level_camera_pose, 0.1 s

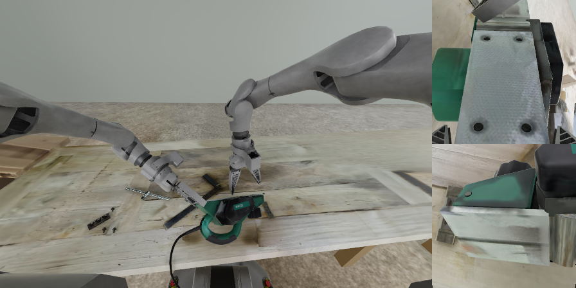R 129 500 444, 15 98 -12, -93 10 -35, 119. L -58 475 344, 79 50 -36, 30 -82 -49, 85. Base. Camera 611, 0 54 84, 100 -1 0
R532625361515598488407510465119 L485619336579550464530418451085 B500500500

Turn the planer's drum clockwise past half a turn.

R531626361513598487407508465119 L485619336579550464530418451060
